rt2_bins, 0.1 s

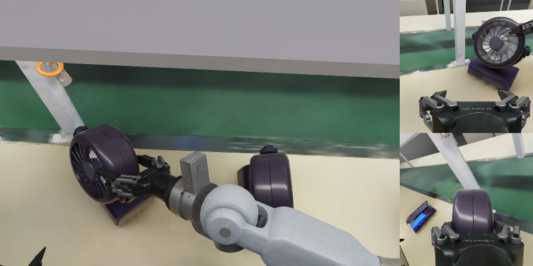R 446 162 191, 42 75 -51, 59 -66 -47, 79. L 293 340 160, 78 -22 -59, -26 -97 3, 102. Camera 157 -19 1151, 36 2 -93, 5 -100 0

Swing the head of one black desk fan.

0 127 130 129 117 117 128 160 128 128 128 128 128 128 0
